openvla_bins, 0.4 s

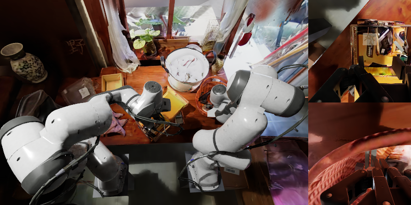R 440 56 1201, 26 36 89, -96 -3 29, 8. L -2 105 988, 1 50 87, -71 -61 36, 54. Camera 1105, 0 -50 -87

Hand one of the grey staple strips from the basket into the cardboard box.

129 130 132 110 113 143 24 128 128 128 128 128 128 154
